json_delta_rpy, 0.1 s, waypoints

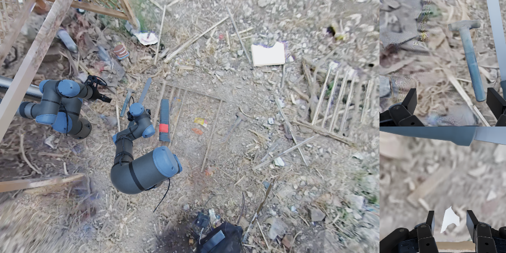R 293 -72 14, 0 0 -100, 93 37 0, 43. L 267 200 183, 26 2 -97, 8 -100 0, 88. Camera 187 -471 1294, 18 11 -98, 53 -85 0

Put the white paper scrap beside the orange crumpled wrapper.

{"right": {"position": {"x": 0.0, "y": 0.0, "z": -1.8}, "rotation": {"roll": -0.2, "pitch": 0.2, "yaw": -0.4}, "grip": 0.50}, "left": {"position": {"x": 0.0, "y": -0.1, "z": -0.1}, "rotation": {"roll": -0.1, "pitch": -0.2, "yaw": 0.5}}}
